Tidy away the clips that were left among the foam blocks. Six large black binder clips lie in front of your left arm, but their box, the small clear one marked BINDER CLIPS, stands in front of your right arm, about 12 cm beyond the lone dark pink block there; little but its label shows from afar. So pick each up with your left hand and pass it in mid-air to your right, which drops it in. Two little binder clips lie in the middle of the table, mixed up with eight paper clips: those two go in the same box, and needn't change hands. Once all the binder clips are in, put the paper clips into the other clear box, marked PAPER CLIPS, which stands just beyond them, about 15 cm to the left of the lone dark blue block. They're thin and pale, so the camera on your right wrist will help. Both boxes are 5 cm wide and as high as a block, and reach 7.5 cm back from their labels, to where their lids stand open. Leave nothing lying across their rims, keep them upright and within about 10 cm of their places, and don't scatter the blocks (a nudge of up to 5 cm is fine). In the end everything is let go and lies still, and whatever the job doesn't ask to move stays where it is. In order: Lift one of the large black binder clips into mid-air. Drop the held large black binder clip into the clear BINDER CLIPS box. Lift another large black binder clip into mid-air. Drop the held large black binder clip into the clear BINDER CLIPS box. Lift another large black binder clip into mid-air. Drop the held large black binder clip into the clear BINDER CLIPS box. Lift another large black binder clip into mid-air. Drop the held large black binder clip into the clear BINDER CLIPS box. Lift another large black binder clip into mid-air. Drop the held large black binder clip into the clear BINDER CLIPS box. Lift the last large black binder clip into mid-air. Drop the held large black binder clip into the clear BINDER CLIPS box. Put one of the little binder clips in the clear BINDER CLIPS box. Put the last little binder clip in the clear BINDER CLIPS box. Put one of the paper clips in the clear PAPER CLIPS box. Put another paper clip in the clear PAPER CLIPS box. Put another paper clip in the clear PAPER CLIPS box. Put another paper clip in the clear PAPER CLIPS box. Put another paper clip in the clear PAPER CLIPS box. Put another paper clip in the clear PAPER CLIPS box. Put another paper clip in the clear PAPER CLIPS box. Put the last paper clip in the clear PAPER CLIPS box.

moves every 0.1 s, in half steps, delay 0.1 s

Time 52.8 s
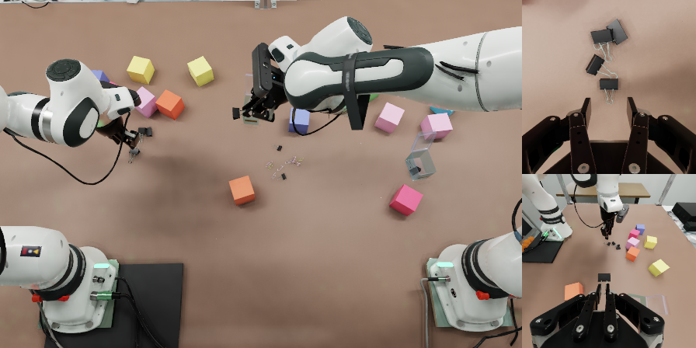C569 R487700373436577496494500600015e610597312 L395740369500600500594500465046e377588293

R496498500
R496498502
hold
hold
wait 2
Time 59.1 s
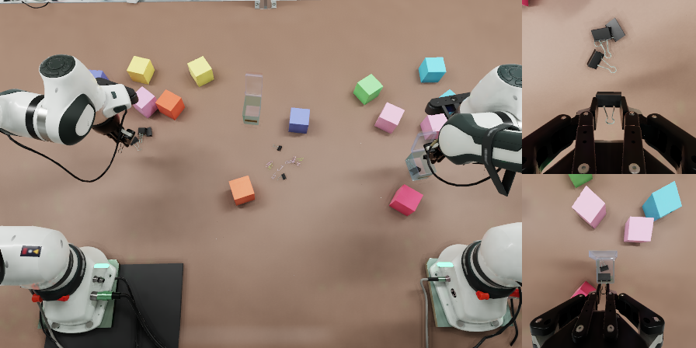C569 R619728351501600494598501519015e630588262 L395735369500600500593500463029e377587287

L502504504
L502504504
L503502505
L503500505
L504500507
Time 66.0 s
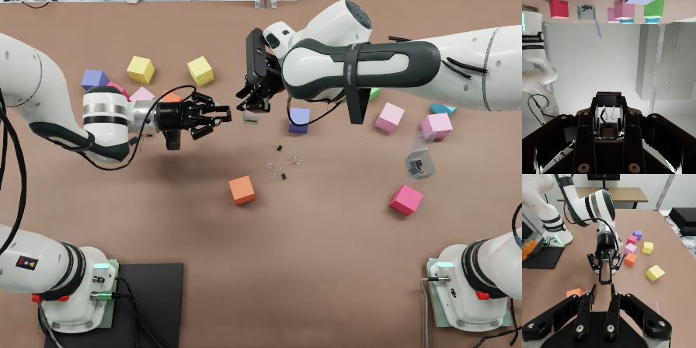C569 R483691374435576496495500600033e609597309 L476703375600501506494501600029e384597317

R455544506
R470532507500502496500
R485516510
R496504509500504496500
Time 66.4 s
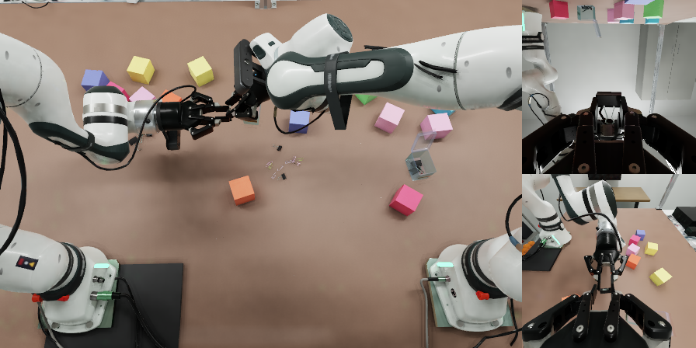C569 R475698374434575496494500600033e605601314 L476703375600502506494501600029e384597317

R502498508500504496500
R506498506499502494500 L500500500503500501490
R506500503499502494500
R508500502499502494500
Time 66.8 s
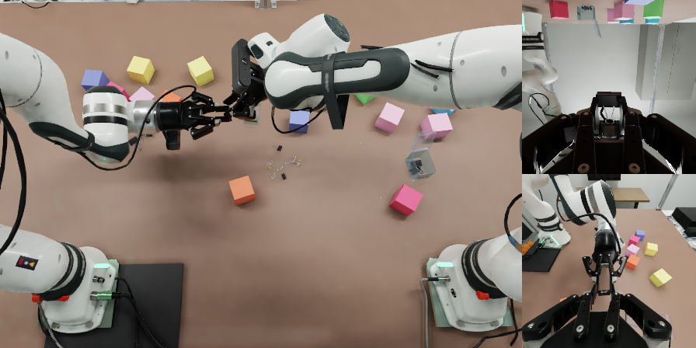C569 R475698375434575496494500600033e604602315 L476703375600502506494501600029e384597317

R506502499500500496467
R505500497501498497467
R505500497501498497467
R504498498501498497483
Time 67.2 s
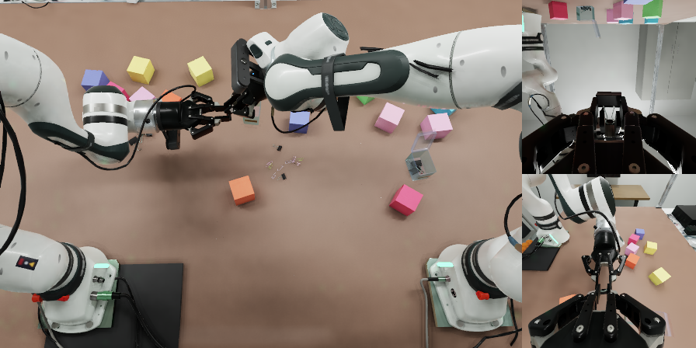C569 R475698375436576496494500600014e604602315 L476703375600502506494500600029e384597317

R504498500502500499486 L499500498500502500533
R504498500500500500486 L496500497497502499533
R504498500500500500486 L476500497497502499533
R504498500 L457500496497502499525
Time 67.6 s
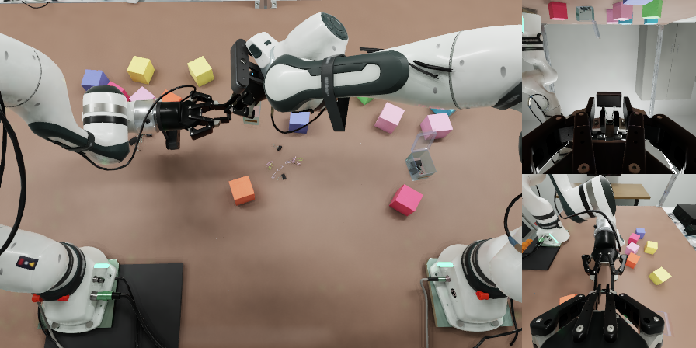C569 R475699375436577497494500600014e604602315 L476703375600502506494500600049e383597317

R511498496 L422506499508502507514
R521500493 L395512500519504515500
R543502490 L369528510547510536500
R566504487 L356544520569516556500
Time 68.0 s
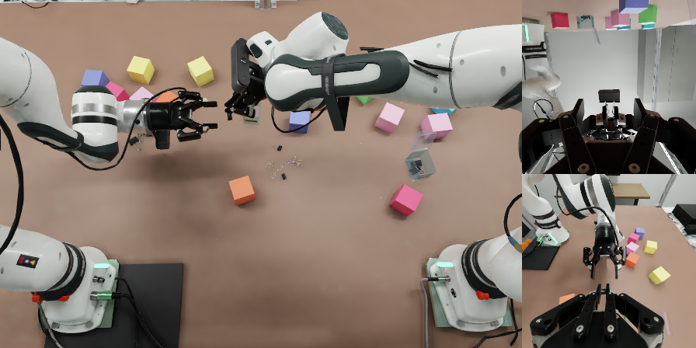C569 R476699376436577497495500600014e605601315 L464707375599509506495490599063e380595314

R571504484 L350556525586526569500
R568502479 L350558530591536575500
R549498478 L350562530591550575500
R530496477 L350566530588558577500
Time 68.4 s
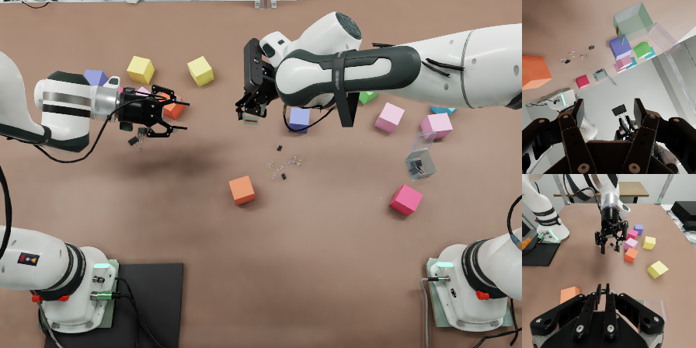C569 R484700376437577497495500600014e607599313 L442717380589545503523449583063e376592306

R518496479 L347570533581570574483
R513498482 L348572539575578575483
R512498484 L350574543566588571483
R510498485 L350574547557594571500
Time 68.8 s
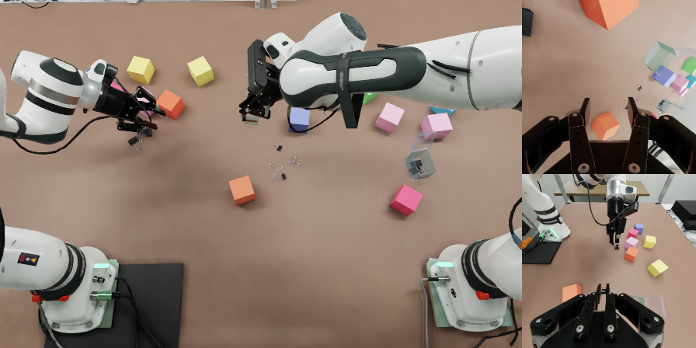C569 R485700375437577497495500600014e608598312 L421727382567574500566441546047e375590302

R510498490 L364570547543592563500
R508496493 L376570545532586558500
R505496497 L414558538518562541500
L444546531509540525500
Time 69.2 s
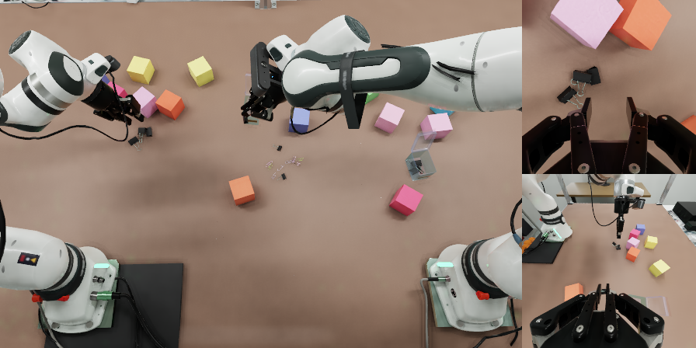C569 R487699373436577496494500600014e609597311 L400735387534594497594465492045e375590303

L470534523502522512500
R497502504 L481524519499512507500
R497502504 L485520518498508505500
R497502504 L487516518497506504500
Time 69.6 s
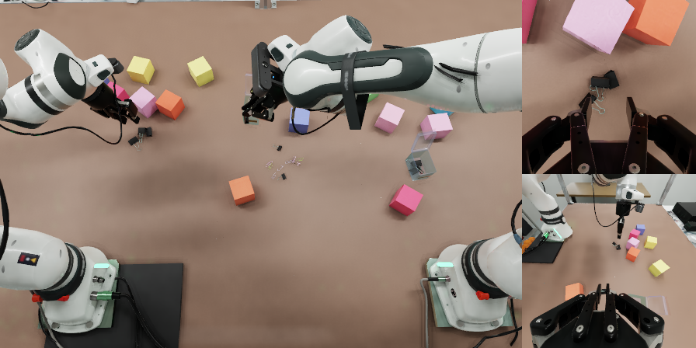C569 R487699373436577496494500600014e610597310 L398737387531595497594469485045e376591306

R496502502 L487516518497504504500
R496502502 L486516517496504505500
R496502502 L490516515
R496502500 L496514509
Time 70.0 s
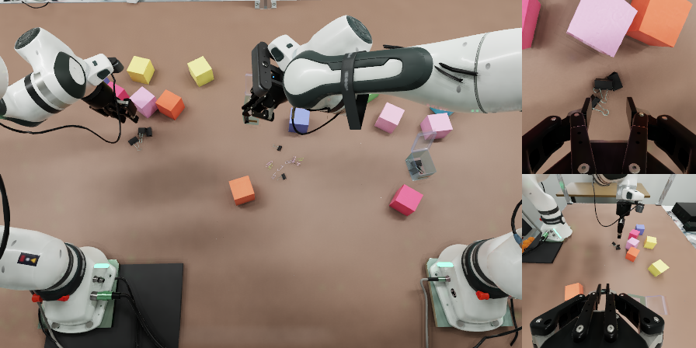C569 R487699373436577497494500600014e610597310 L396738389529596496594471482045e376592307

R496502500 L502508504
R496502500 L504502498
R496502502 L503496496
R496502502 L502492495
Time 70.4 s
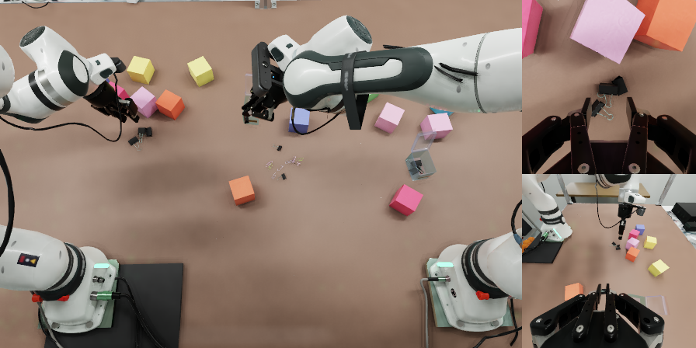C569 R487699373436577497494500600014e610597310 L396740390529596494594471482045e376593310

R496502502 L502492495
R496502502 L500492496
R496502502 L500492496
R496502502 L500492496
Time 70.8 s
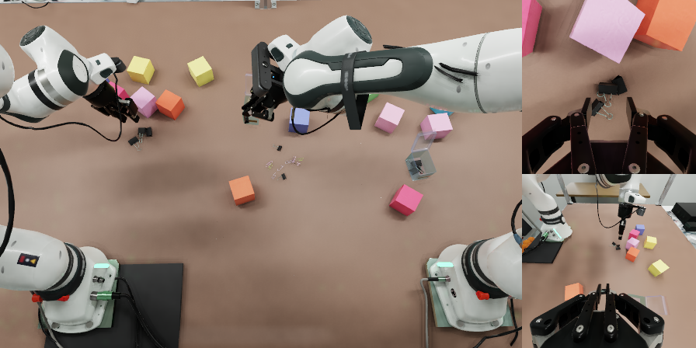C569 R487699373436577497494500600014e610597310 L396740390529596494594471483045e376593310

R496502502 L500492496
R496502502 L500494496
L500496496
L499500494
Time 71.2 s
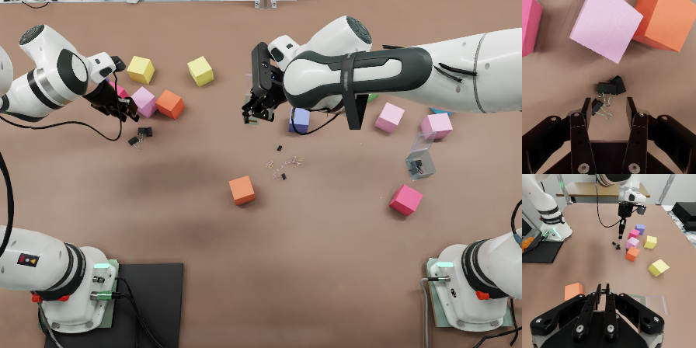C569 R487700373436577496494500600014e610597311 L396739390529596494594470483045e376593310

L499502494
R496498500 L499502494
R496498500 L498502496
R496498502
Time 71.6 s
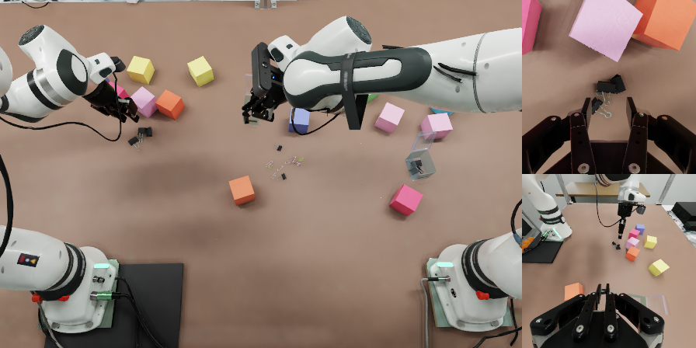C569 R487700373436577496494500600014e610597311 L396739389529596494594470483045e376593309

hold
hold
hold
hold
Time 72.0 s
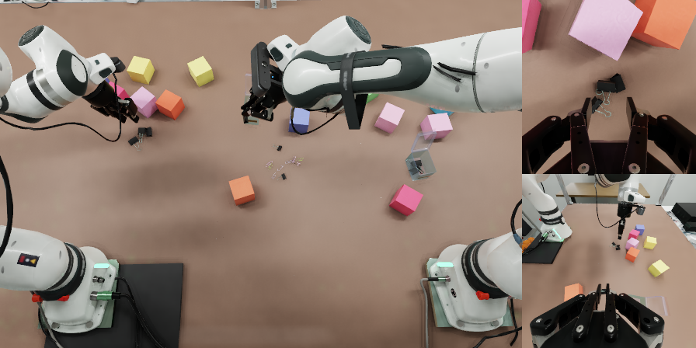C569 R486699373436577496494500600014e610597311 L396740389529596494594470483045e376593310

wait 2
R512502498498502496490 L501506502
R523504496497504495490 L503512501
R571516488486516483490 L508532498
R620528482475526470490 L514552497
R673536471465538457490 L521572497
R710534463462546448490 L528586501
R729528457465552444490 L527576504
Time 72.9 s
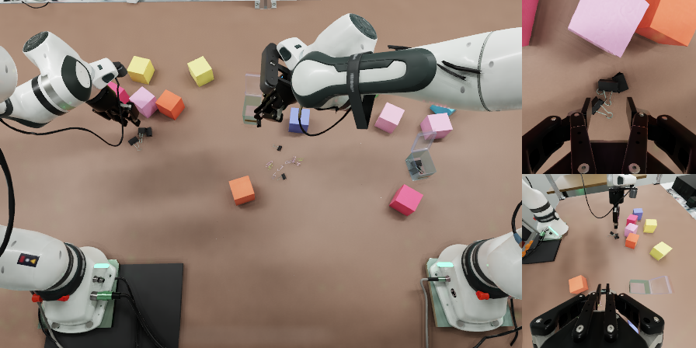C569 R498705373444583493506513599014e612596309 L397744388528596494595472484045e377594311

R738526452468556442490 L522562506
R739528449472558440490 L516540512
R739530449474558439490 L514524517
R737532450478560439490 L515520519504500495500
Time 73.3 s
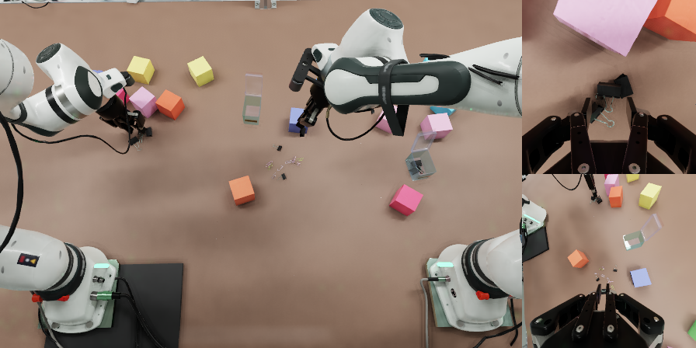C569 R531712369469594488540524588014e619590299 L398751386527596493595473484045e378596316

R734532452481562440490 L515522519504502495500
R732532453487562443490 L517526518504502495500
R729530452490562444490 L517530514502502495500
R729530452494564455490 L515528515
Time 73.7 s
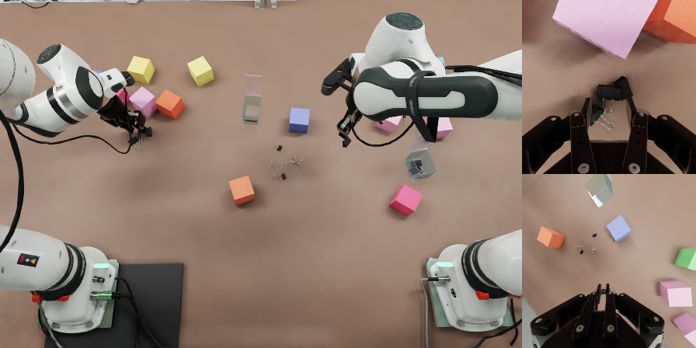C569 R561719365492598483569517570014e624588293 L399752386527596494595472484045e378597317

R729528452498566462490 L513524516
R729526452501566472490 L512522518
R730526450504566477490 L512518518504502495500
R712524450507562480490 L512518518504502495500
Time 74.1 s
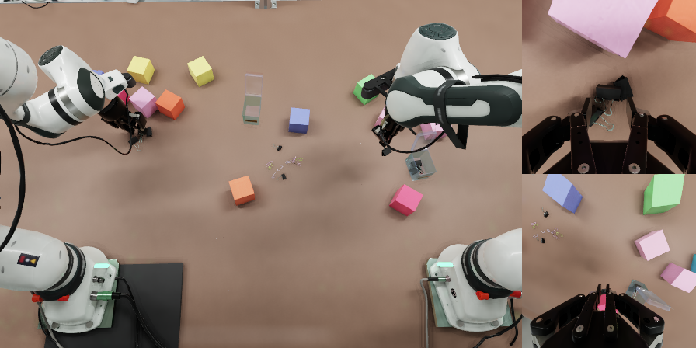C569 R591725361500598480589509545014e628587287 L399753386527596494595472483045e379597318

R696522450508558482490 L510518515
R643512456507542485490 L506514511499500498460
R598504462507530487490 L502508508499496498460
R554496470506518490490 L500500504499496498460
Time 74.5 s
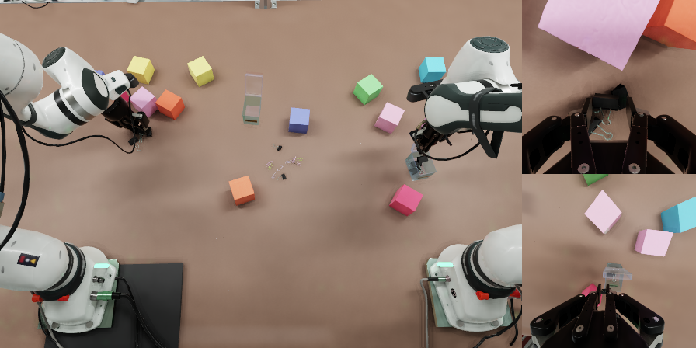C569 R614729358500598481597504524014e631586281 L401755388529596495594471483030e379599320

R532492476504510491490 L497494499500498500470
R527492478505508493490 L500472496500500500470
R525492479505506493490 L499450494498500501470
R525492479505506493490 L499412494
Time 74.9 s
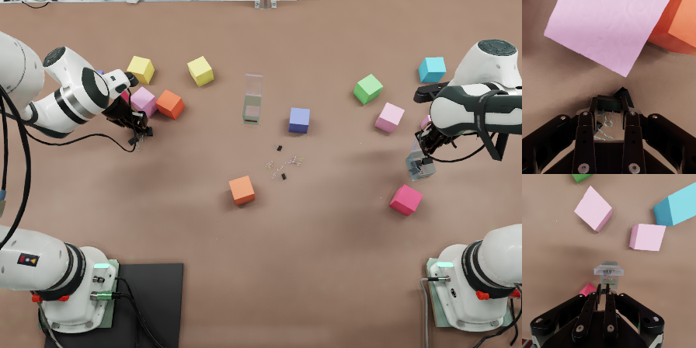C569 R615729358500598481598504522014e631586280 L401755389529596496594471483030e379598319

R524492478502506492490 L499380489
R522490481503504494490 L495382487
R517490489504504495490 L494398481
R509490495 L493434474
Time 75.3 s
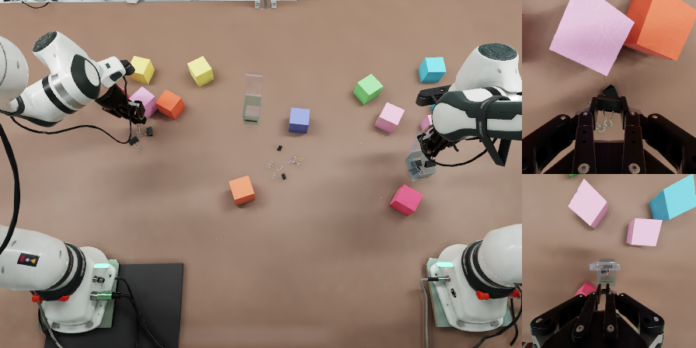C569 R618729355503598482598500519014e632586277 L402741392530595496594469482030e378594313

R504492500 L492466468496496505490
R501496502 L489486467496498505490
L490492469494498506490
R499504503 L490492474496498505490
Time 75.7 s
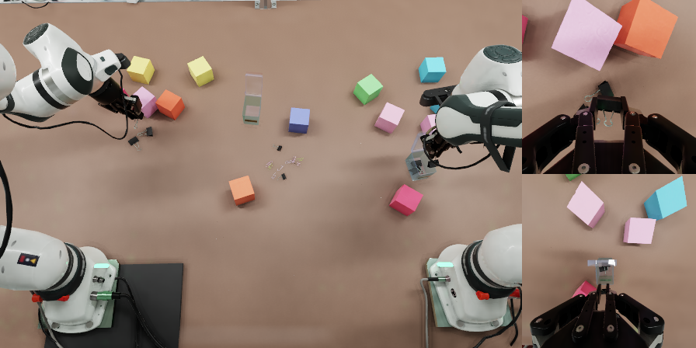C569 R618728354504599484598499519014e632586274 L402738391531595497593469482030e377592308

R499504503 L491490475496498505490
R499504503 L493488479
R496504502 L498486483
R496504502 L501488490
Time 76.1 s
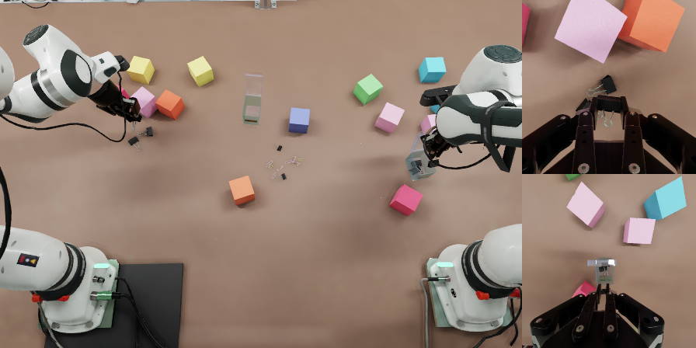C569 R619728354504599484598499519014e632586274 L400737389529596495594471484030e376592307

R496504502 L502494495
R496504502
R496504502 L501504502
R496504502 L499506503
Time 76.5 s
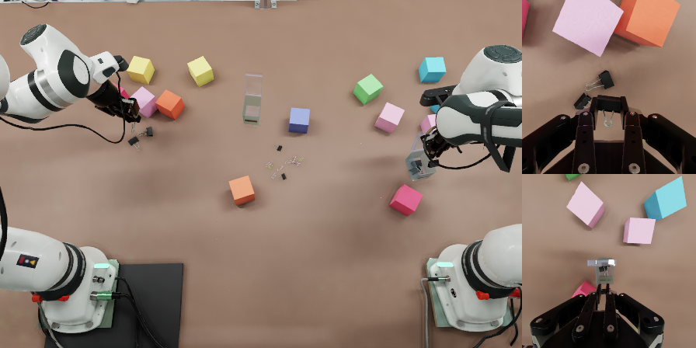C569 R619728354504599484598499519014e632586274 L400736388529596495594471484030e376591305

R497502504 L500504504
R497500504 L500504504
R497498506 L500504504
R497498504 L500504504
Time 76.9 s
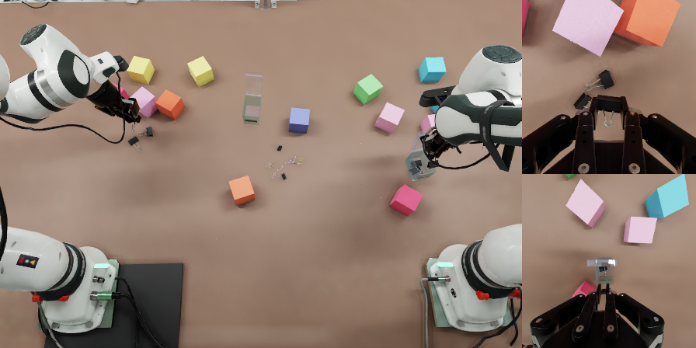C569 R618728354504599483598500519014e632586275 L400736388529596495594471484030e376591305

L500504504
L500504504
L500504504
L500504504
R500504500 L500504504
R500510500 L500504504
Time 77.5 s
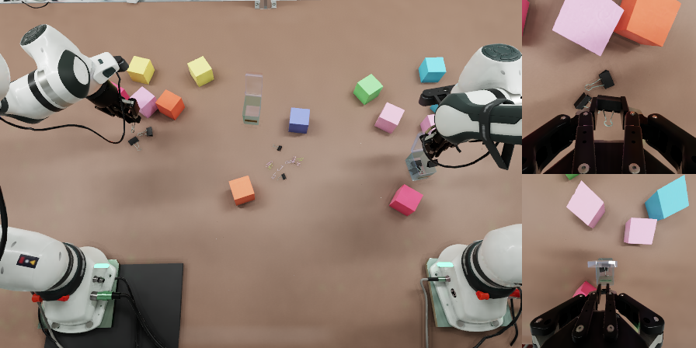C569 R618728355504598483598500519014e632586276 L400736387529596495594471484030e376591305

R499530503 L501502506
R498548505 L501500506
R499564507 L500500504
R498576505
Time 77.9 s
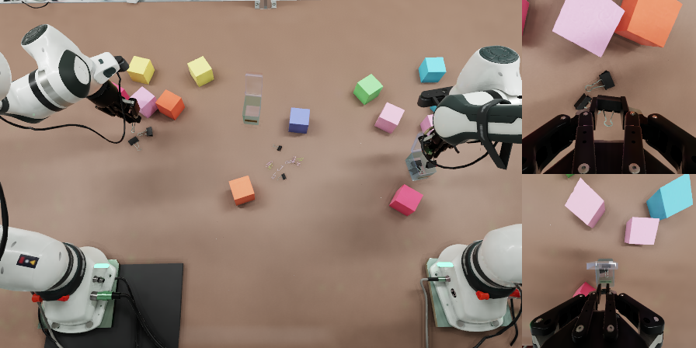C569 R618732355503598483598500519014e632586280 L401736388529596495594471484030e376591306

R499564503 L506498499498496496490
R501548502 L512494498499490494490
R501528502 L546482493491470480490
R502510504 L579468486484448463490
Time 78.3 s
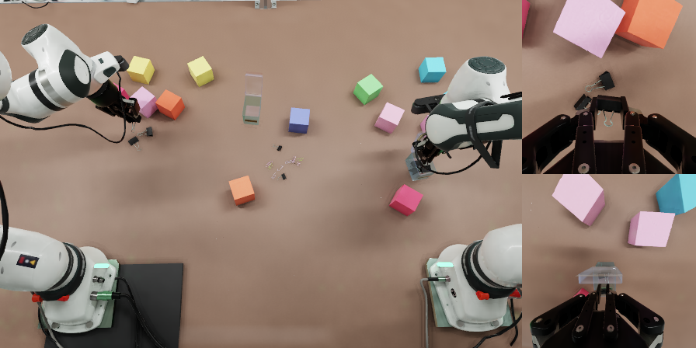C569 R618740355503598481598500519014e631587289 L401736388531595495594469489030e377591306

R501502506 L617452477471430447490
R501498506 L639438472464420438490
R501498506 L649428469454416432490
R502498504 L651422468447416431490
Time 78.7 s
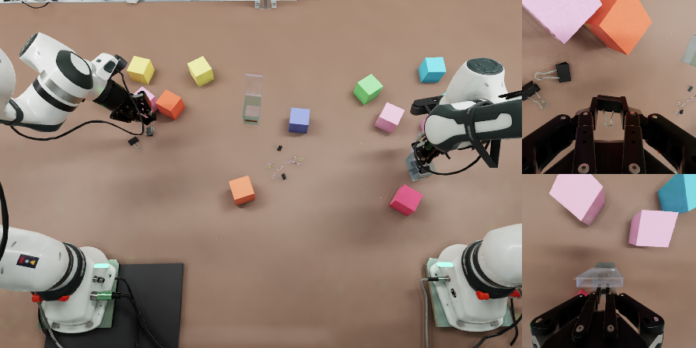C569 R618741355503598481598500519014e631587290 L420731385558581497578445531030e377591306

R501482502503500501514 L648420467437422430490
R501466497503498501514 L645422464431428428490
R493434495503494501514 L641426462424436428490
R483404493501492502507 L639434463418444429490
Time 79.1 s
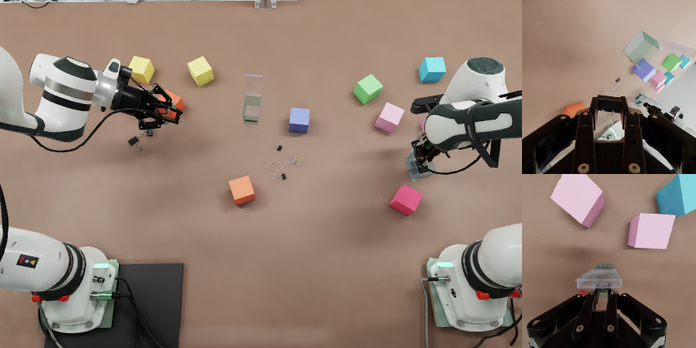C569 R618739356504598482598500519028e631587288 L444719381585553501535443574030e378592307

R436396499500478504500 L638440465413454429490
R391398505502464508500 L639444470408462427490
R343412508500450513500 L624452476416472434490
R315426508497444515500 L607460483425480443490
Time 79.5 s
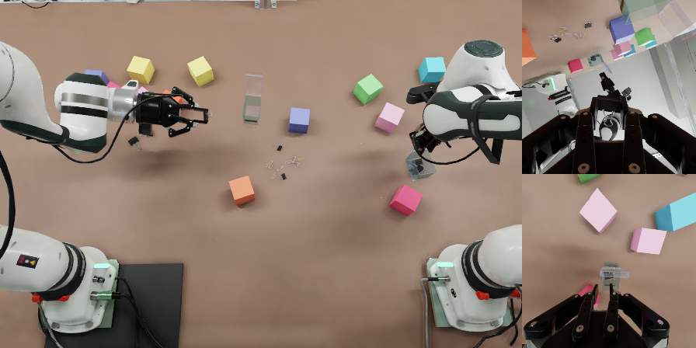C569 R607726359506599484595499532028e630586280 L465709375598519502503477597030e381595313

R305434511494440519505 L571474496449486462490
R303440514493440520505 L545482507468490474490
R301446520493440529505 L521486514483490486490
R299452523493440538500 L510486515493492492490
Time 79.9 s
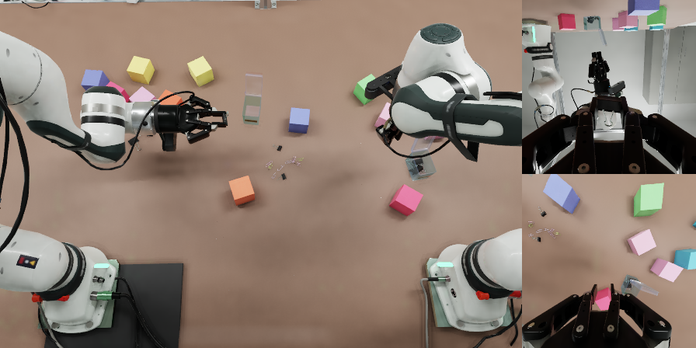C569 R579715361504599489581503558033e628587281 L474707373600504502498499600030e383599319

R299454523496440548500 L504486511497492495490
R300454525502440554500 L503486510498492496490
R299452528508440557500 L503488510498492496490
R299450528515440556500 L503488510498492496490
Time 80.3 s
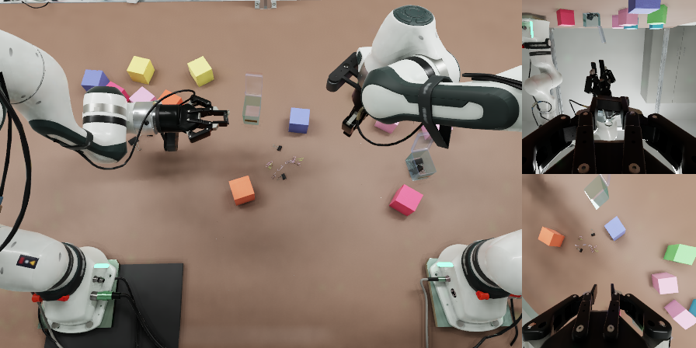C569 R550707366484598490558518580033e625587287 L474707374600503503497500600030e383599320

R298448526519442556500 L502490504499494498490
R296448527521444555500 L500492500
R297448529525444555500 L496496497
R296448532529446553500 L495496496
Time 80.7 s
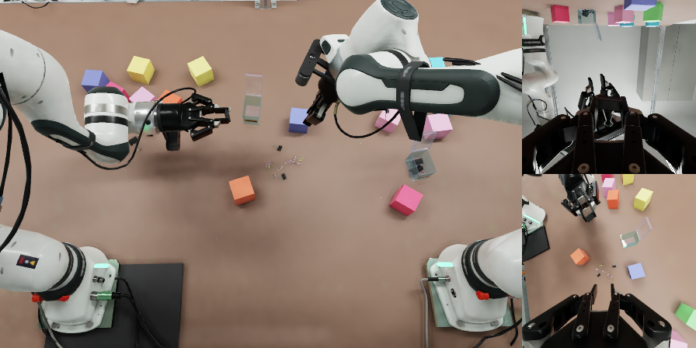C569 R521698369461592494528518594033e620589294 L475706375600502505495500600030e383599320

R303450532531450552500 L494498497
R308452532531452549500 L495498496
R351464527526464538500 L495496496
R387476523519474531500 L496496497
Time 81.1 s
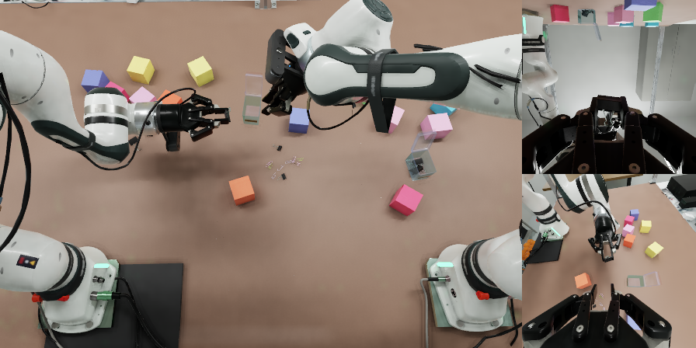C569 R497691372444583497504507600033e615592301 L475706375600502506494501600030e383599320

R432488517511484519500 L497498499
R462494509507490512500
R478496505502494508500
R485496501502496508500
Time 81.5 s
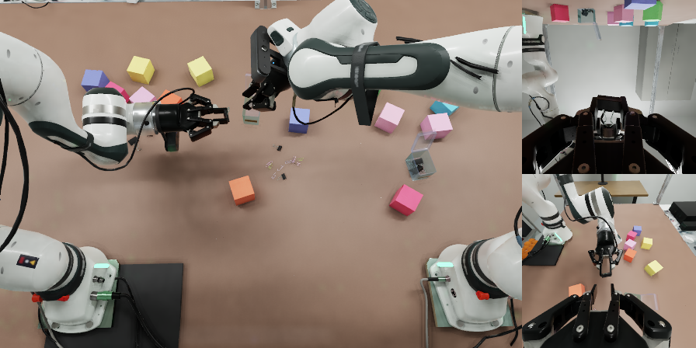C569 R488689375438578497496501600033e612595307 L475705375600502506494500600030e383598319

R487496500501496506500
R487496500501496506500
R488498500
R491500500
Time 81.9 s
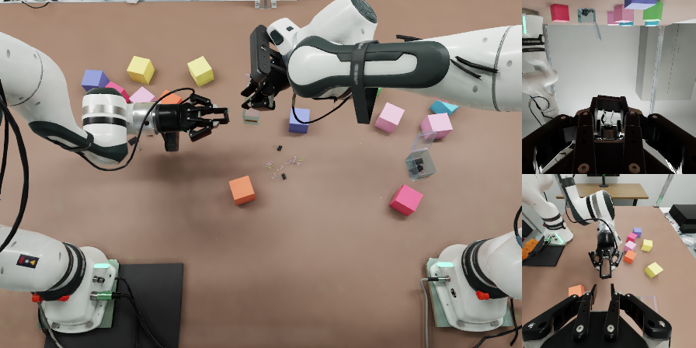C569 R487689375437577496495500600033e612595307 L475705374600502506494500600030e383598319

R495502503
R497502504
hold
hold
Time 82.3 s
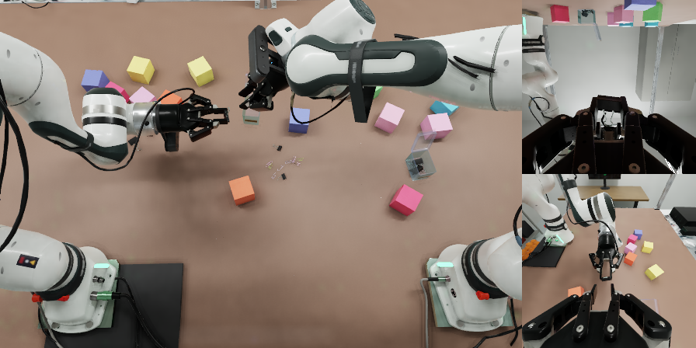C569 R485689375436577496494500600033e611595307 L475706375600502506494500600030e383598319

hold
hold
hold
hold
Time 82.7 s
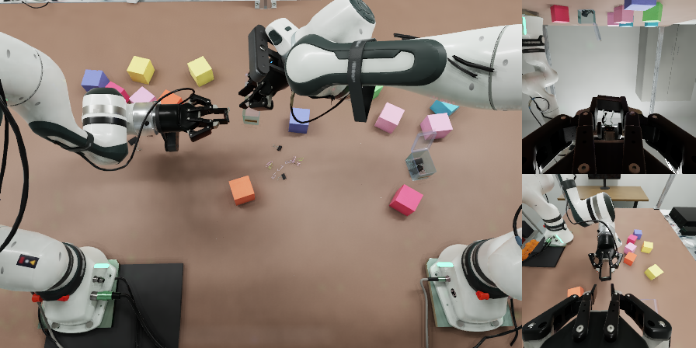C569 R485689375436577496494500600033e611595308 L475706375600502506494500600030e383598319

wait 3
R499504498
R495508498
R476526497
R458542498
R443556497
R434564500
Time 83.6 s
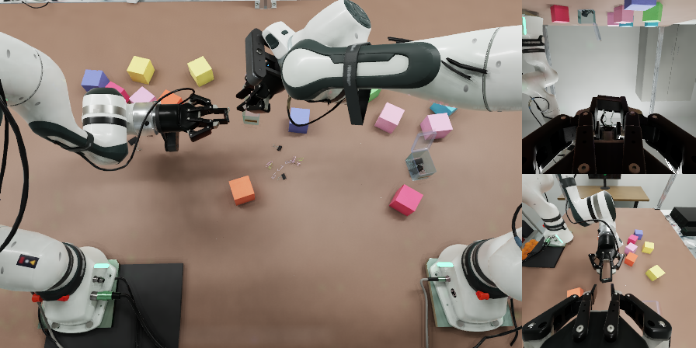C569 R482692374435576496494500600033e608597310 L475706375600502506494500600030e383598319

R446554505
R459538509499504498500
R477520512
R490506510
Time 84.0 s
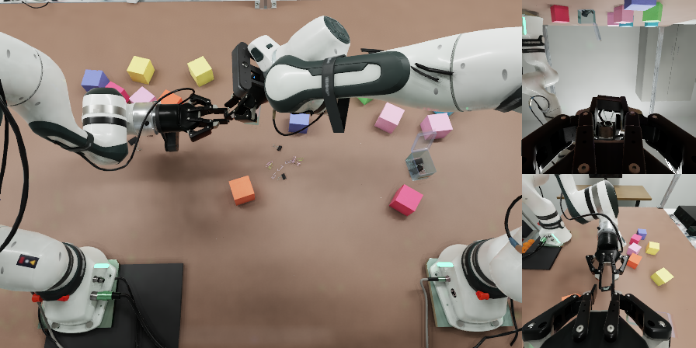C569 R475700373435576496493500600033e604601314 L475706375600502506494500600030e383598319

R498498508
R500496504
hold
L500500500502500499490
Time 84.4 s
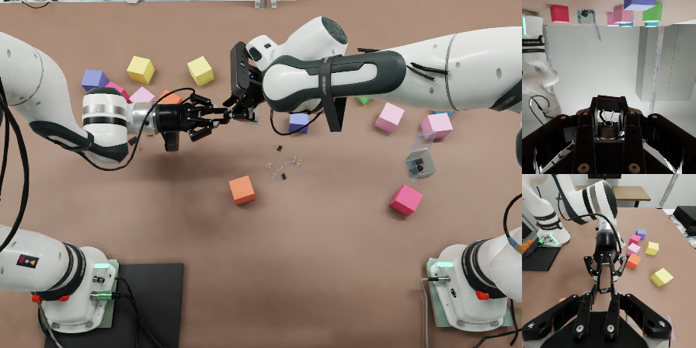C569 R474700374435576496494500600033e603602315 L475706375600502506494500600030e383599319

R501500502501502497467
R500500500502498499467
R500500500502498499468
R500500500500498500483
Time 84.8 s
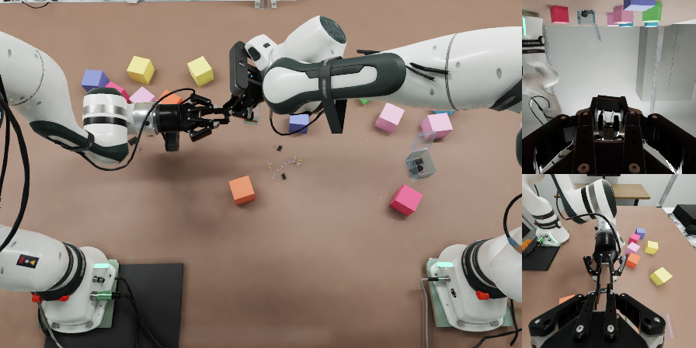C569 R474700374436577497494500600015e603602315 L475706375600502506494500600030e383599319

R500500500500498500487 L497498499499500498533
R500500500500498500487 L495498498497500499533
R500500500500498500487 L474498498497500499533
L454498495497500499524
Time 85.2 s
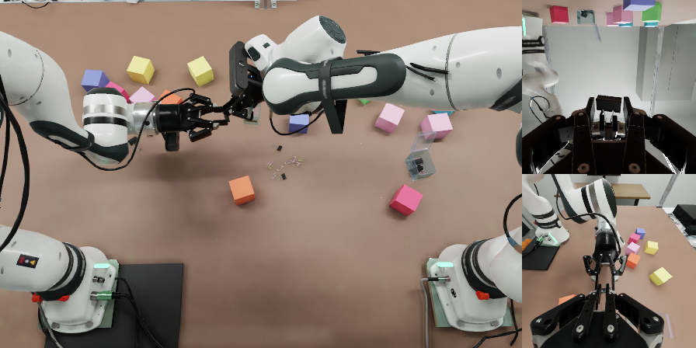C569 R474700374436577497494499600013e603602315 L475706375600502506494500600049e383599320

R509500500 L427504496511502508513
R520500498 L406510490525504516500
R543500495 L393520492560512535500
R565500490 L388528495591518555500
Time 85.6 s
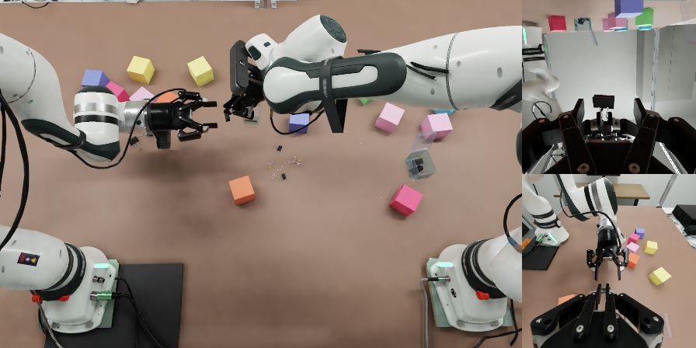C569 R475699375436577497495499600013e604602315 L465710377599508507494487599062e380598318

R575502484 L390532499615530569500
R579498477 L394528498625542578500
R564492474 L394528498625556580500
R546490472 L396530497624568581500
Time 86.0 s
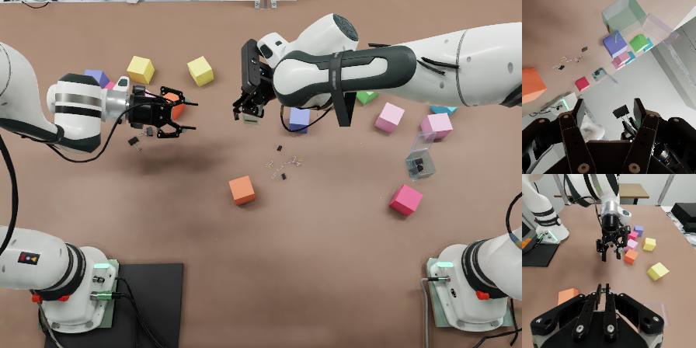C569 R482701377436576497495500600013e607600315 L449718381591541505526435572062e378593310

R533490473 L397536499616582578479
R525492475 L400540500608592578479
R522494479 L400542505599604576479
R523494480 L401544506591614575494
